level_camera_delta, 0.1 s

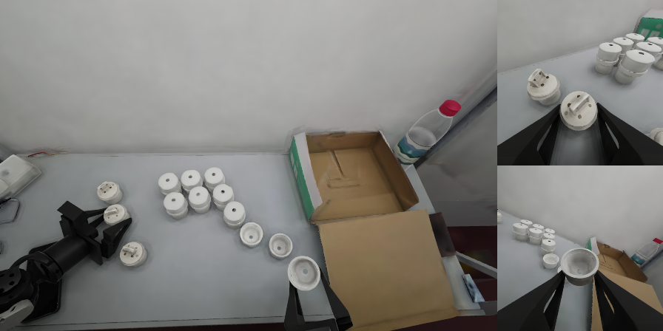R 109 437 59, -13 11 98, 91 -37 17, 46. L -287 547 204, 43 42 80, 88 0 -48, 57. Camera 565, 2 84 54, 100 -3 0

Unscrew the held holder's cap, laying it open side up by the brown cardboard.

R500527507488510511456 L494490489500500500506
